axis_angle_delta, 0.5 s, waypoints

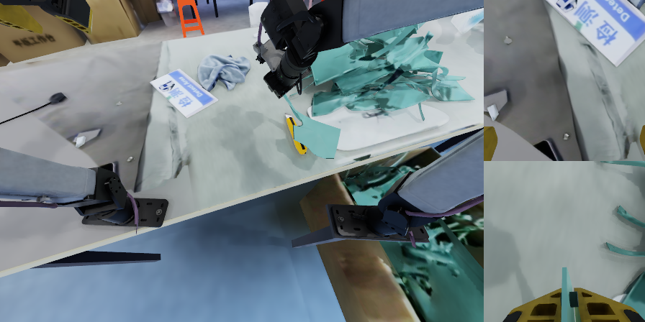R 359 -86 128, 64 4 -77, 52 -76 39, 4. L 266 359 305, 46 2 -89, 1 -100 -2, 94. Camera -87 1 415, 52 4 -85, 4 -100 -2

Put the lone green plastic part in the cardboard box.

right position: -2.3 -20.4 2.5; rotation: 0.03 -0.83 0.55 1.8; gripper: 0.0
left position: 0.0 0.0 0.0
